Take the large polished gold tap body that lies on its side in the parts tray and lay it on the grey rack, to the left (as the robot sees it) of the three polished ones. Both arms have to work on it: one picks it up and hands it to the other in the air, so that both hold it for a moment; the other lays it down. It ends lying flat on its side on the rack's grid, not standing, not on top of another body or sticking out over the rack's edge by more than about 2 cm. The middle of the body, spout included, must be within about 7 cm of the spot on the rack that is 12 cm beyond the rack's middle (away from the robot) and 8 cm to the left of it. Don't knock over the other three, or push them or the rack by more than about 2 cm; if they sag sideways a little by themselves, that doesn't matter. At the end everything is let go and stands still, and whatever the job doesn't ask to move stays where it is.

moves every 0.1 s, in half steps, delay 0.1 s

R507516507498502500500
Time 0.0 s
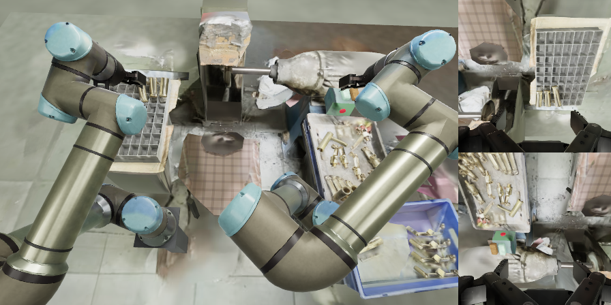C562 R604652383504588548400502504087 L420656390501589546400498505088

R513532514496504501500
R525560524492510503500
R530576529491512504500
R540602540489516506493
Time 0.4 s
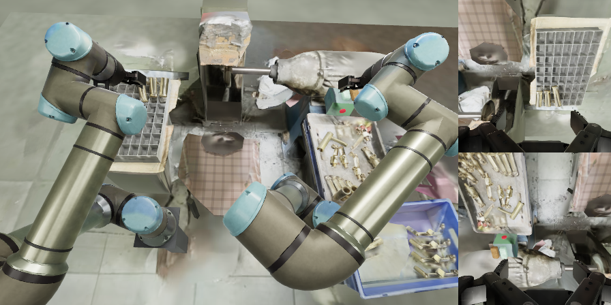C562 R607659386505589545400502508087 L420656390501589546400498505088

R545616545487516506493
R552628550485518507489
R552630552485520507495
R552634554485520507492
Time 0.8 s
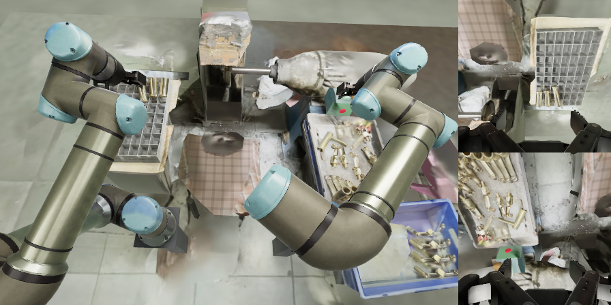C562 R614677393506592538401499517080 L420656390501589546400498505088

R552634554485520507500
R554634551483520507492
R554634551483520507500
R552634552485520507495
